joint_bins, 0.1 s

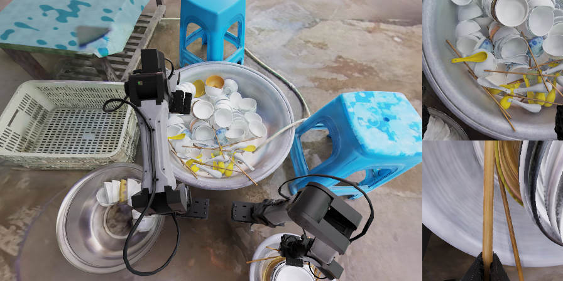R joints -127 95 27 -28 12 -35, -130 -258 195, -11 22 -97, -99 3 12, 5. L joints 12 77 100 -84 7 10, 277 194 568, 48 -1 -88, 0 -100 2, 94. Camera -115 41 1101, 45 2 -89, 8 -100 2

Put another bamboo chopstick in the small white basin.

127 135 128 133 128 127 0 128 128 128 128 128 128 255
